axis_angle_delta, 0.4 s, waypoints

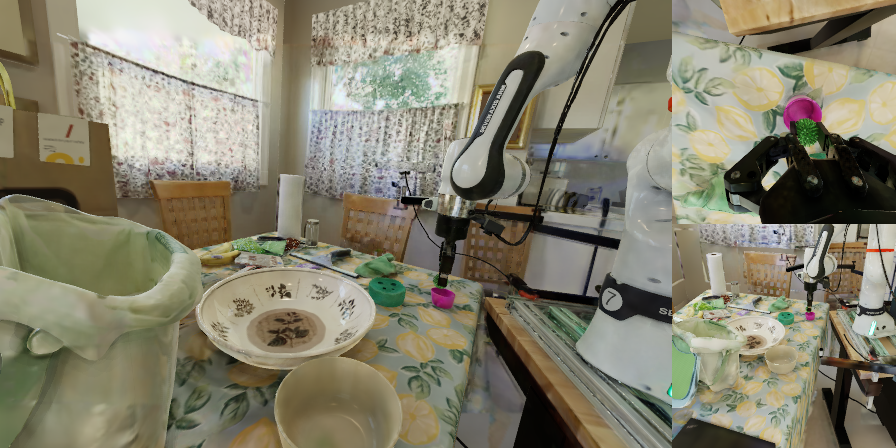R 250 -231 69, 0 -1 -100, 21 98 -1, 32. Camera 436 462 326, 14 -97 -20, -98 -16 8

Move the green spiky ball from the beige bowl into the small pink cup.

position: -0.7 -0.4 -1.6; rotation: 0.55 0.41 -0.73 0.5; gripper: 0.0
